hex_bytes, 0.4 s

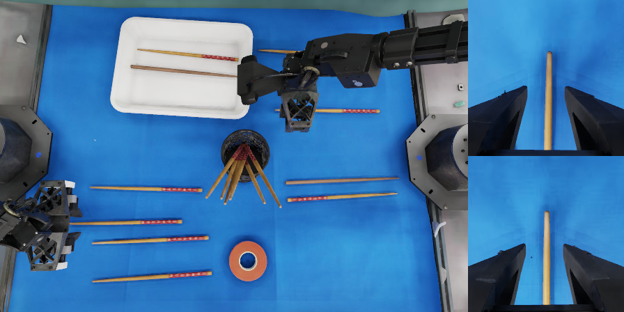R 133 641 247, 0 100 0, 0 0 100, 28. L -305 640 -4, 2 100 -2, -2 2 100, 28. Camera 665, 2 98 21, 100 -2 0

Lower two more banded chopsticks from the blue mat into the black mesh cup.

8107F58668008008009067F07FD85C8008008008D3
